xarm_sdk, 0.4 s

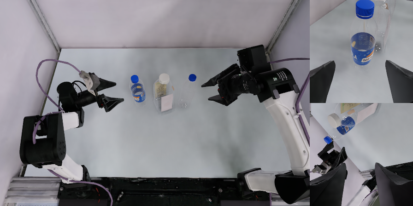R 265 -152 311, 50 36 -79, -63 -47 -62, 48. L 357 191 175, 45 -89 0, -89 -45 -2, 79. Camera -175 16 959, 52 2 -86, 1 -100 -2
right.set_servo_cartesian([264.9, -151.7, 311.0, -141.8, -0.5, -53.4])
right.set_gripper_position(451)
left.set_servo_cartesian([356.5, 190.9, 175.0, -89.3, -88.8, -153.7])
left.set_gripper_position(740)

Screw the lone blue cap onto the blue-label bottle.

finish()
